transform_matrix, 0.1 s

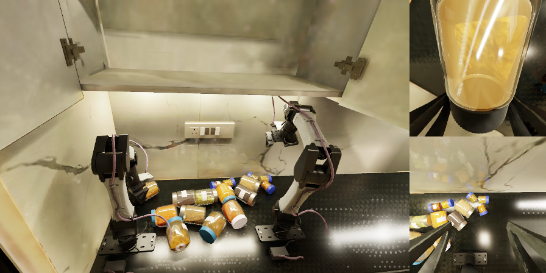R 276 -359 316, 47 -2 -89, -1 -100 1, 90. L 243 324 53, 4 -10 -99, -74 -68 4, 81. Camera -455 107 758, 87 -13 -47, -11 -99 6
right matrix: 0.885 -0.012 0.465 0.276 -0.006 -1.000 -0.015 -0.359 0.465 0.011 -0.885 0.316; gripper: 0.090
left matrix: 0.677 -0.735 0.036 0.243 -0.730 -0.677 -0.096 0.324 0.095 0.039 -0.995 0.053; gripper: 0.081

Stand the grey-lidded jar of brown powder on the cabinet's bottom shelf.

left matrix: 0.528 -0.844 0.093 0.254 -0.834 -0.536 -0.130 0.316 0.160 -0.009 -0.987 0.109; gripper: 0.040
